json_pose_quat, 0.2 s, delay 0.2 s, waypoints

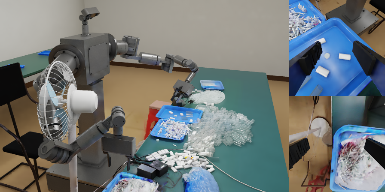R 407 -532 83, 0 -1 -100, 100 3 0, 96. L 467 373 124, -41 -56 -72, -80 59 0, 52. Camera 936 -1617 900, -32 88 -34, 94 34 0
{"right": {"position": [0.407, -0.532, 0.083], "rotation": [0.002, 0.698, 0.716, -0.005], "gripper": 0.096}, "left": {"position": [0.467, 0.373, 0.124], "rotation": [0.336, 0.418, -0.827, 0.169], "gripper": 0.052}}

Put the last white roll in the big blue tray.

{"done": true}
